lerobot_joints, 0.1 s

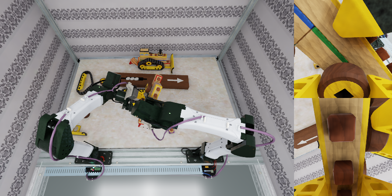R joints 71 86 82 -58 47 -100, 220 -20 252, 79 8 -61, 17 92 35, 31. L joints -21 84 59 -30 67 53, 232 34 210, -17 -93 -33, -98 18 1, 51. Camera -102 2 848, 49 1 -87, -1 -100 -1
{"right_j1.pos": 71.3, "right_j2.pos": 85.9, "right_j3.pos": 82.0, "right_j4.pos": -57.6, "right_j5.pos": 46.9, "right_j6.pos": -100.4, "right_grip.pos": 34, "left_j1.pos": -21.5, "left_j2.pos": 84.0, "left_j3.pos": 59.3, "left_j4.pos": -29.9, "left_j5.pos": 66.5, "left_j6.pos": 52.5, "left_grip.pos": 55}

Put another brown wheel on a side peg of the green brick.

{"right_j1.pos": 71.4, "right_j2.pos": 86.1, "right_j3.pos": 82.3, "right_j4.pos": -57.1, "right_j5.pos": 46.9, "right_j6.pos": -99.9, "right_grip.pos": 0, "left_j1.pos": -21.5, "left_j2.pos": 84.0, "left_j3.pos": 59.2, "left_j4.pos": -29.6, "left_j5.pos": 66.6, "left_j6.pos": 52.5, "left_grip.pos": 11}
